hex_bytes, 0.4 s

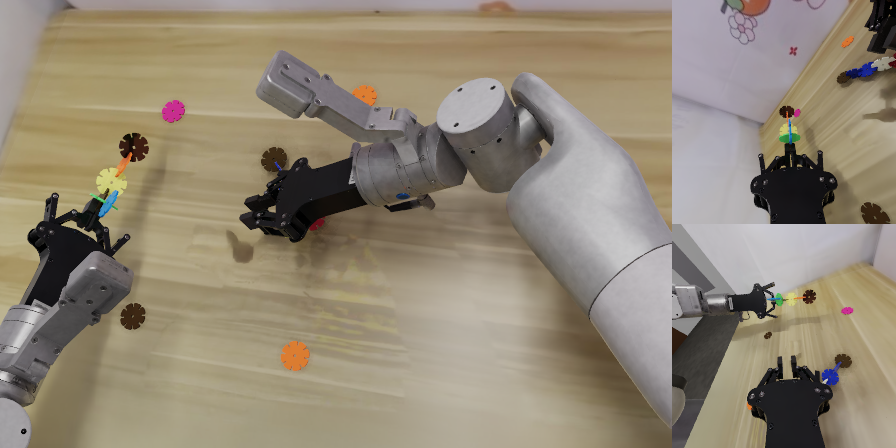R -229 608 243, -93 37 -3, 10 33 94, 14. L -416 602 258, 10 32 94, 56 76 -32, 1. Camera 713, -22 92 33, 97 23 0

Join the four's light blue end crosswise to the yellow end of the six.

74089B77492858B57BC8477D7A881C9016C6A7AFFF
